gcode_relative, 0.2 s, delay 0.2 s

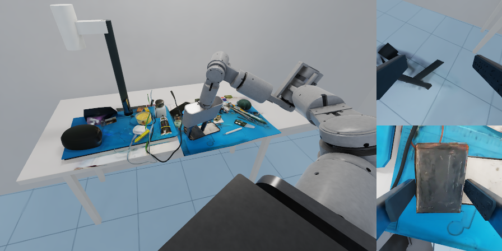R 476 -490 32, 30 -6 -95, -20 -98 0, 68. L 516 411 -230, 74 0 -67, 2 -100 2, 94. Base. Head -43 38. Camera 40 -39 551, 58 -54 -61, -68 -73 0

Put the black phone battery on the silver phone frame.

T1 G91 G1 X0.0 Y0.2 Z-2.4 A0.0 B0.0 C0.0 S61.6
